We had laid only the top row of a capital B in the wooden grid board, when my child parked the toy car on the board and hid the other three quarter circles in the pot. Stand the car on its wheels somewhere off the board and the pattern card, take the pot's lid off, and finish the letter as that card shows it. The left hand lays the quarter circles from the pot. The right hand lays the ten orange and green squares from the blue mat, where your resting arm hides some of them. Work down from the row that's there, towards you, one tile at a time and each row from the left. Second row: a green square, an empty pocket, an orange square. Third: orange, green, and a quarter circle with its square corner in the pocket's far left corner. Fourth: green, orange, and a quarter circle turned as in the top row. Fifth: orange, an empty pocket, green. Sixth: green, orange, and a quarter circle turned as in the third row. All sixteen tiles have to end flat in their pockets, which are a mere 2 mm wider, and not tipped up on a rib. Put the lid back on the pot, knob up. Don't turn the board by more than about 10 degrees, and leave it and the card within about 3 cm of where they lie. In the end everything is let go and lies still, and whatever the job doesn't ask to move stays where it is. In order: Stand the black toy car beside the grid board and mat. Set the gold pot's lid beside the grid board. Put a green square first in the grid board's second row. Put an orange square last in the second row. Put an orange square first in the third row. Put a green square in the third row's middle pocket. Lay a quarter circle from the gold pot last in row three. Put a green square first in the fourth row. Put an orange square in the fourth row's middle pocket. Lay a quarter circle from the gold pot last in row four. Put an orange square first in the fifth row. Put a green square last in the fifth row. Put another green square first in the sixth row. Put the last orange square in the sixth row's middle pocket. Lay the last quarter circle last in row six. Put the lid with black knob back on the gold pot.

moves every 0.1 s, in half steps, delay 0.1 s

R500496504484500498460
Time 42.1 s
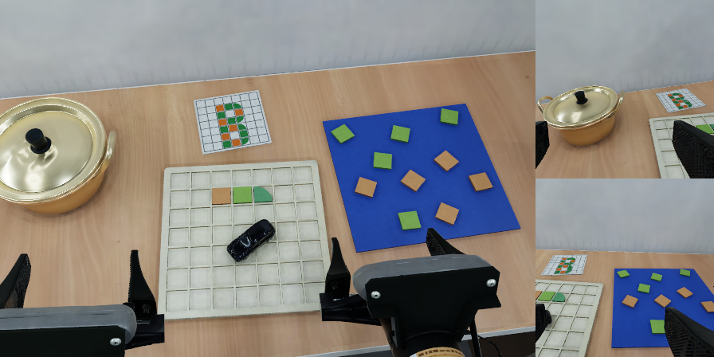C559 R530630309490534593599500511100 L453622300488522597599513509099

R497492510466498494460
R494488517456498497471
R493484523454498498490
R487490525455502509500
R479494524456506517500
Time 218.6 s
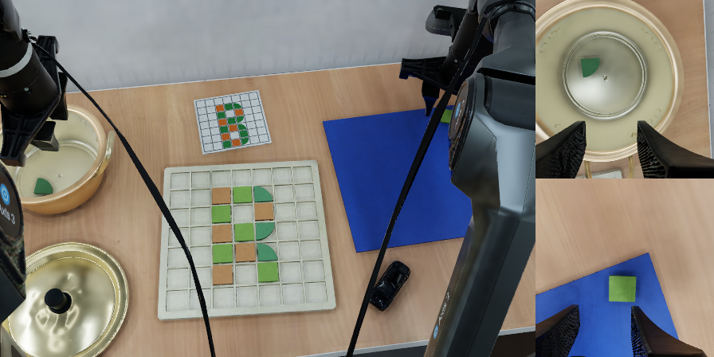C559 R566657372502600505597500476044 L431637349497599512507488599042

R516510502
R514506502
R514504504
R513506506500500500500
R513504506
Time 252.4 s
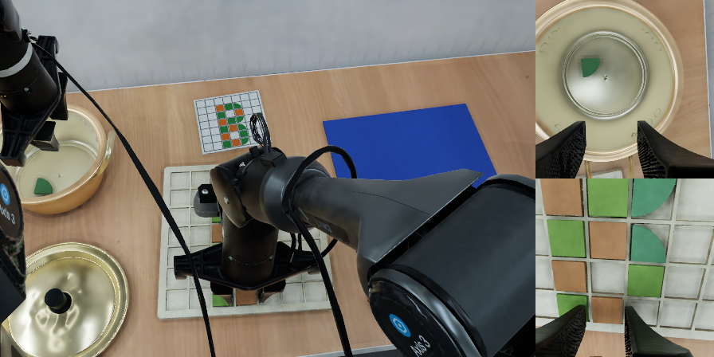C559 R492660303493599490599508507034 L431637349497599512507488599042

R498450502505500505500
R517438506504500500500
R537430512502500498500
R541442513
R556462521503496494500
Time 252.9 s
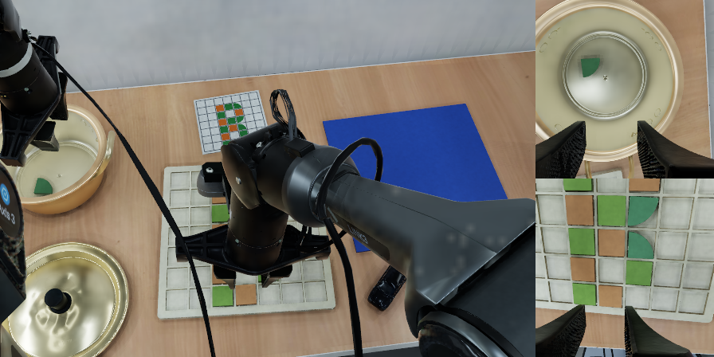C559 R494650305490599493599510506034 L431637349497599512507488599042

R567476528503494494500
R574482535503494494500
R578486538505492495500 L477512493498498500491
R580488538504492497500 L455528487494496497491
R578488538504492497500 L442538481490494497495
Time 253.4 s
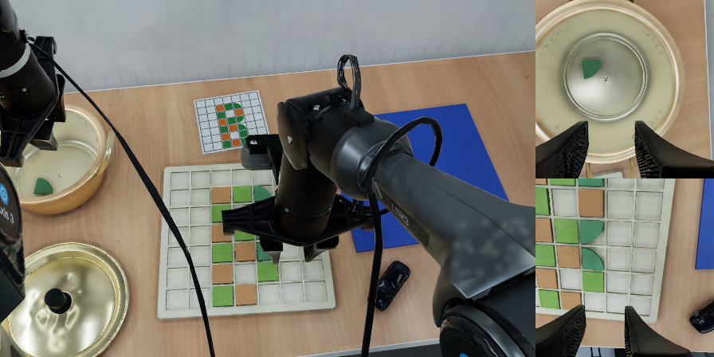C559 R508647312493600493599508508034 L429637348497599511506489599036

R578490538504494497500 L450554482487494494500
R578492540505494495500 L463562488485494494500
R576496537503494494500 L473564493485494494500
R578498538501494494500 L482558496490496497500
R578498538501492494500 L488552499
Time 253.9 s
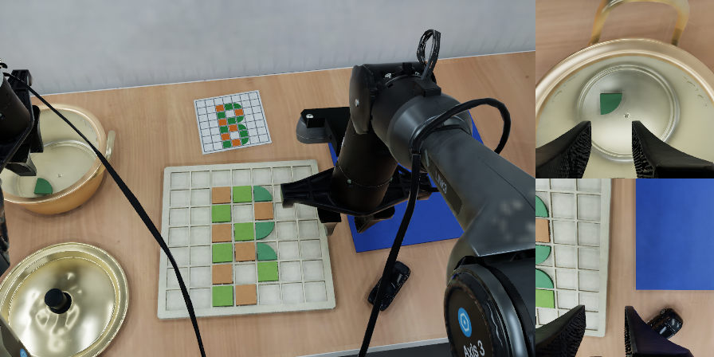C559 R524646321494600496599506510034 L420649345500600501500499600034

R576498535501494494500 L492546499
R578498536501494494500 L496538500
R578498536501494494500 L496530498
R573498533500494496500 L496524498
R550498522500494496500 L498518498
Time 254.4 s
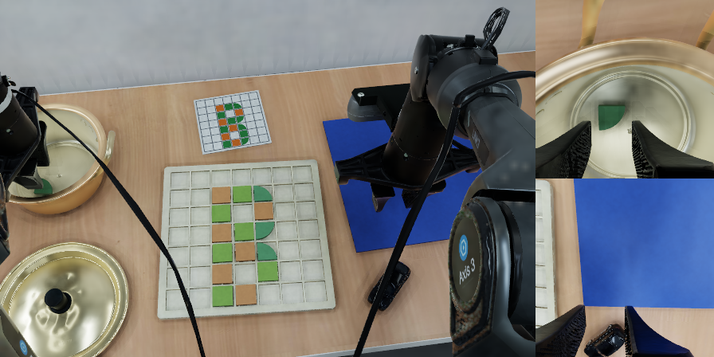C559 R541646330497600498599503513034 L420656344501600500499500600034

R542496517 L498514498
R539496515 L498512498
R536498516 L498510498
R533498514500496496500 L498510496
R527498509 L498510496
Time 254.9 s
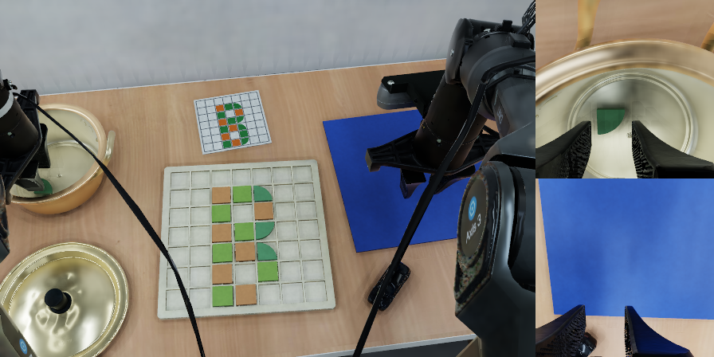C559 R548646334497600498599503514034 L420657344501600500499500600034

R523496507 L498510496
R519496508 L498508498
R519496508 L498508498
R519498506 L498508498
R518498504 L498510498
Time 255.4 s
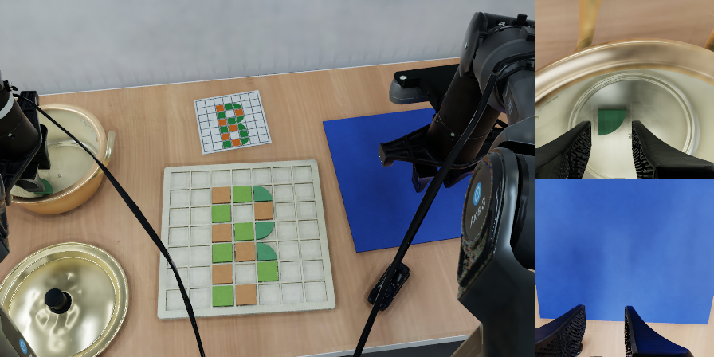C559 R552646336498600499599502515034 L420658344501600500499500600034

R512498501 L498508498
R506496499 L500506498
R504496498 L500506498
R502496498 L500504498
R504496498 L500504498
R504498498 L500504498
R502498498 L500504498
R502498498 L500504498
R502496498 L500504498
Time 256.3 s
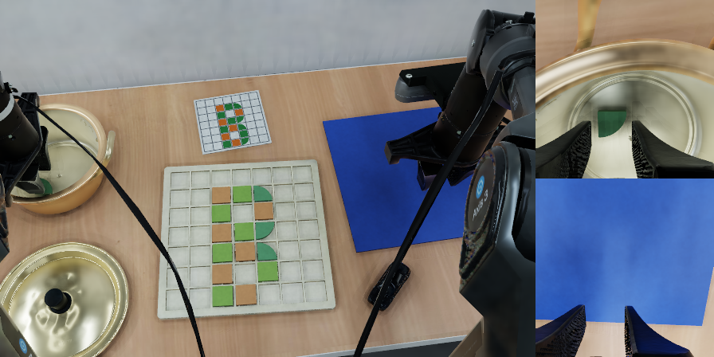C559 R554646336498600499599502516034 L419658344501600500499500600034

R502496498
R502496498
R502496498
R502496498
hold
hold
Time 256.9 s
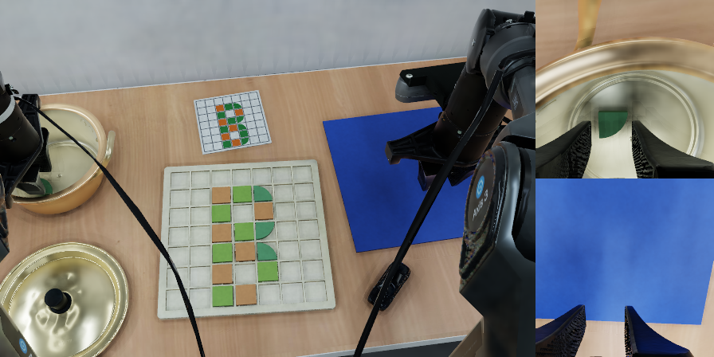C559 R554646336499600498599502516034 L420659344501600500500500600034

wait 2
L498506502
L496512502
L494514501
L494514501
L496514502
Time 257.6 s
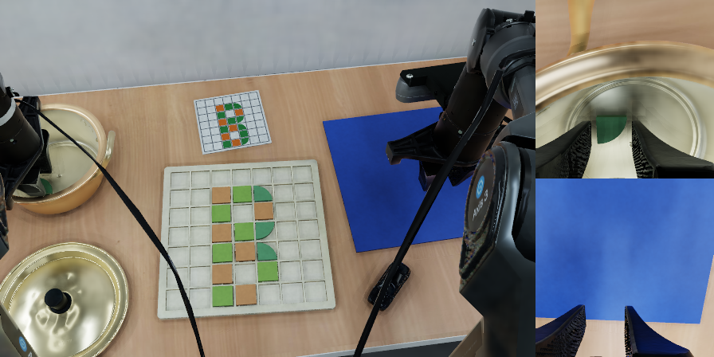C559 R554646336499600498599501516034 L419660344501600500500500600034

L498508500
L498504500
hold
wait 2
L500502498
L498502498498500500484
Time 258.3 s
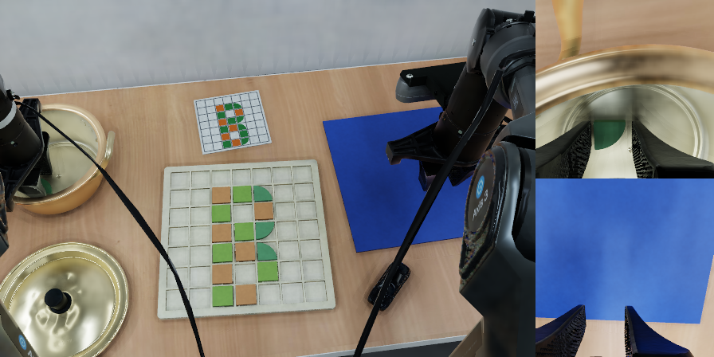C559 R554646336499600498599501516034 L419662344501600500500500600033

L500502498498500500484
L500502500498500500492
L500500500500500500494
L500500500500500500494
L500500500500500500494
L500500500498500500504
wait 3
L498490504502500500500
L497480508506500503500
L497464506
L497448506
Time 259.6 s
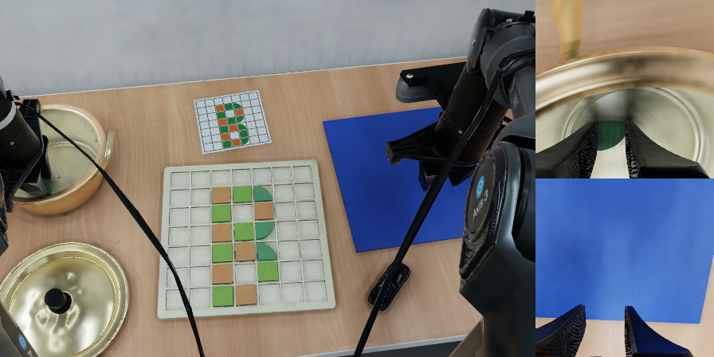C559 R554646336499600498599501516034 L418662344501600500500500600024

L497416506508500503500
L500392504508500503500
L510382499513516508500
L523384495517530510500
L546408485515538510500
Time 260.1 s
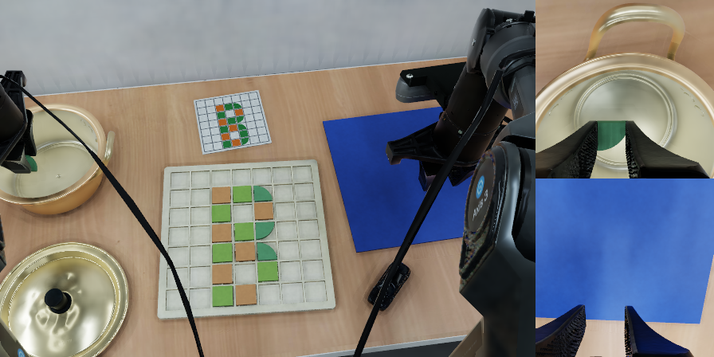C559 R554646336499600498599501516034 L418644345497600507505493600024

L569434476507540509500
L565460476501532506500
L570472474500530504500
L576478471498532504500
L568482474498528504500
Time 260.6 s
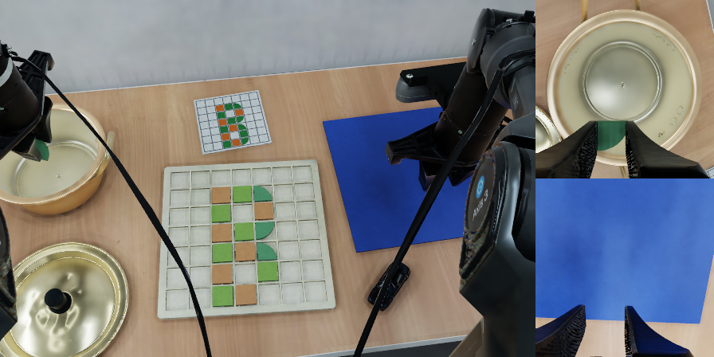C559 R554646336499600498599501516034 L431635341496599511528491595024

L572486474498530504500
L576490469496534503500
L566492472498530502500
L568494470496530502500
L573496464496532503500
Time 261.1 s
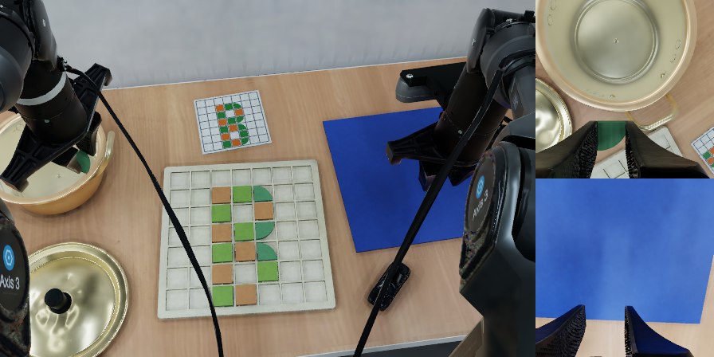C559 R554646336499600498599501516034 L444635336496600509547494588024

L566496468496528503500
L567498464496530502500
L568502458494532501500
L559502461494530501500
L560506457494530503500
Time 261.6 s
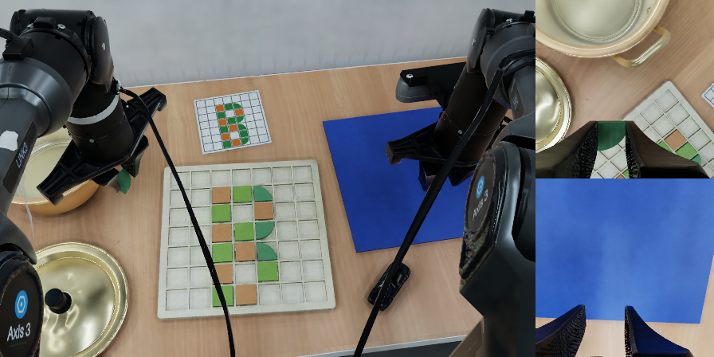C559 R554646336499600498599501516034 L458636330497600505565498576024

L564510451492532503500
L556508456494528503500
L554512452494530503500
L555516446496534503500
L548514453498530502500
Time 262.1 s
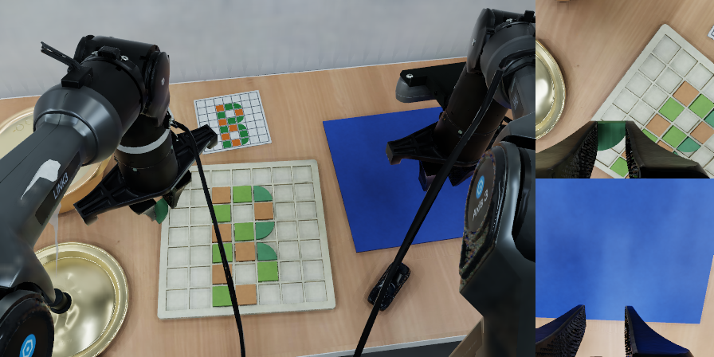C559 R554646336499600498599501516034 L469640320495600499579505561024

L548518453500530502500
L552520452502532500500
L545518459502528500500
L547522457502530500500
L552524454502532500500
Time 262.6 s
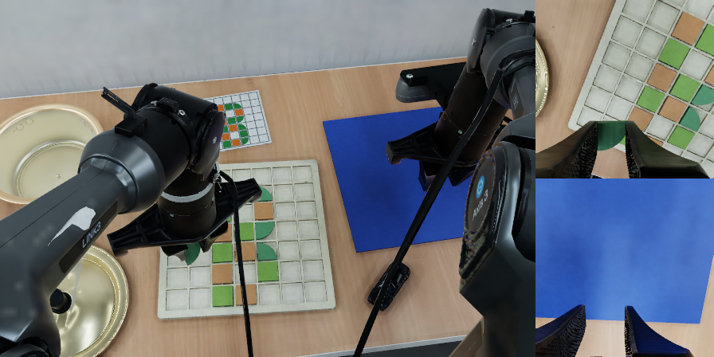C559 R554646336499600498599501516034 L479645311493600498590507543024

L547522459502528500500
L548528468500530500500
L549534478500530500500
L547536481500528500500
L544534487500528500500
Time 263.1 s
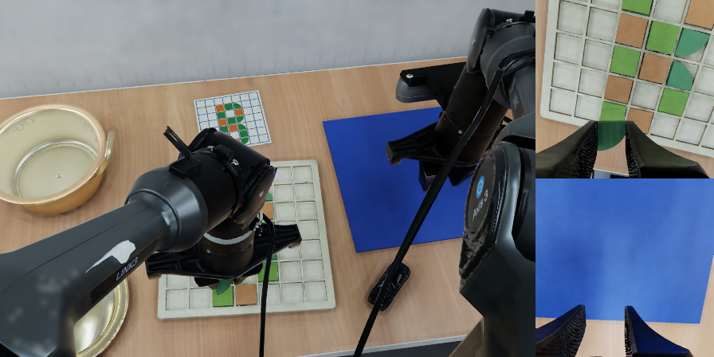C559 R554646336499600498599501516034 L487651305492600498596508526024

L539526493500526500500
L532520498500524500500
L528516499500522500500
L520508500500516500500
L520504504502508500500
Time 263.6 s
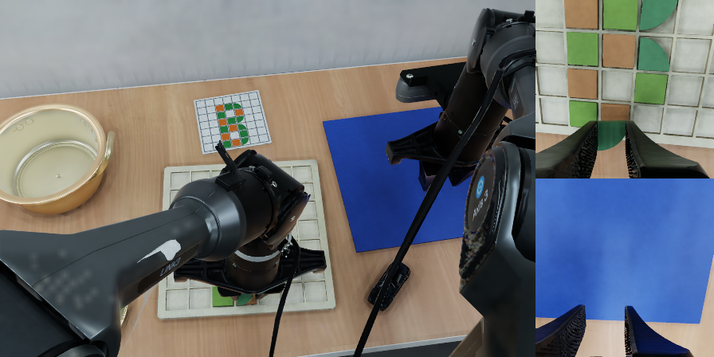C559 R554646336499600498599501516034 L493656303491600498599509510024

L521504507
L524506505
L522504505
L520504504
L519504506
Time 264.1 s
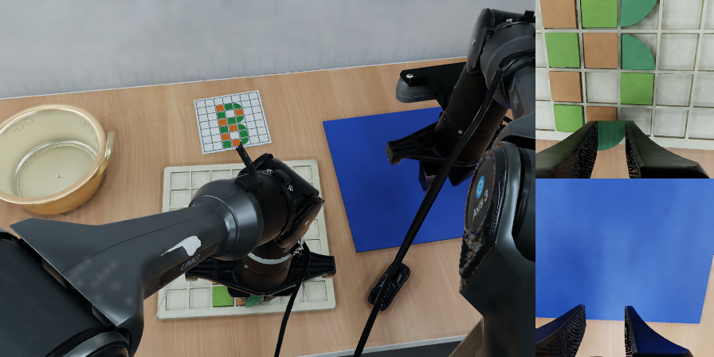C559 R554646336499600498599501516034 L496658303490599498599510507024

L517500506
L513498506
L510496503
L510496503
L510496503
L508496503
L508498503
L508498503
L508496503
L508496501
L508496501
L508496503
L508496503
L510496501
L512496499
L514500502502502498500
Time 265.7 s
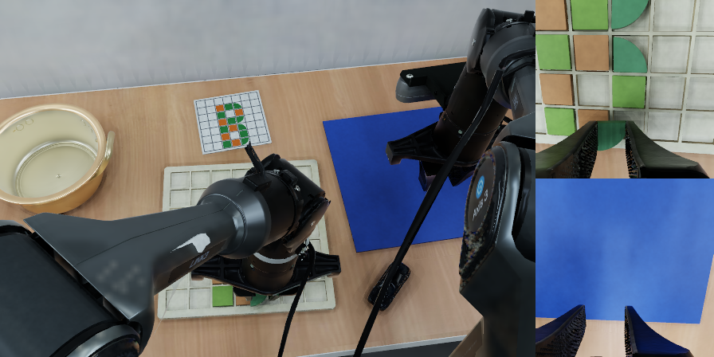C559 R554646336499600498599501516034 L497658304490600498599510507024

L514502504500506498500
L515502506
L515502508
L515502508
L515502508
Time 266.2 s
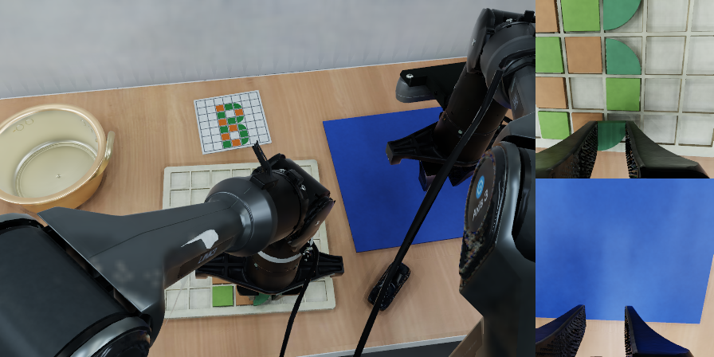C559 R554646336499600498599501516034 L498660304490599497599510505024

L515502508
L515502506
L513500506
L512500503
L510500501
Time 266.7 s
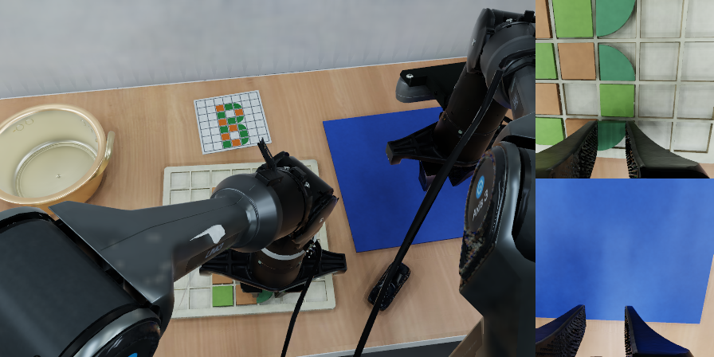C559 R554646336499600498599501516034 L499660305490599498599510505024

L510498501
L510498501
L510498501
L510498501
L510498501
L510498501
L506498501
hold
